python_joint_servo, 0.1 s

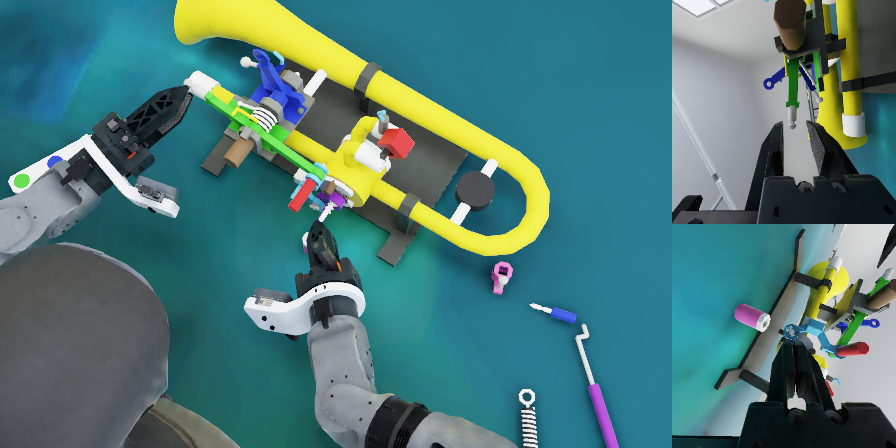R joints -47 -47 88 -21 -48 49 1, 304 -27 65, 80 50 -33, 10 43 90, 0. L joints -13 53 -23 -3 53 0 21, 352 148 147, 89 -43 13, 20 12 -97, 25. Camera 6 -175 949, 33 14 -93, 40 -92 0
right.servo_j([-0.812, -0.825, 1.538, -0.361, -0.838, 0.854, 0.016])
right.gripper.move(0.000)
left.servo_j([-0.228, 0.918, -0.409, -0.061, 0.931, 0.006, 0.372])
left.gripper.move(0.025)

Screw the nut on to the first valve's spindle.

left.servo_j([-0.188, 0.931, -0.394, -0.084, 0.925, 0.007, 0.394])
